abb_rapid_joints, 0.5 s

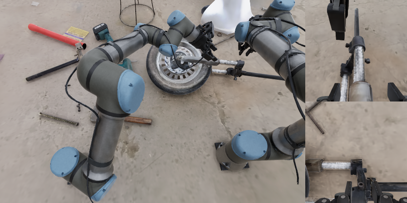R joints -93 -91 -109 -64 93 10, 495 -520 201, 11 3 -99, -22 -97 -6, 33. L joints -125 -130 -70 -46 46 58, 481 -351 223, -18 -75 -64, -97 23 1, 70. Camera -162 19 952, 47 -2 -88, -8 -100 -2
T_ROB_R: MoveAbsJ [-93.0,-91.0,-109.3,-64.4,93.2,9.6], vmax, fine, tool0;
T_ROB_R: g_MoveTo 32.5;
T_ROB_L: MoveAbsJ [-124.9,-129.9,-70.4,-45.8,46.0,57.7], vmax, fine, tool0;
T_ROB_L: g_MoveTo 69.5;

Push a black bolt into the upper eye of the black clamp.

T_ROB_R: MoveAbsJ [-94.9,-101.0,-88.2,-93.5,95.9,6.5], vmax, fine, tool0;
T_ROB_R: g_MoveTo 32.4;
T_ROB_L: g_MoveTo 69.9;
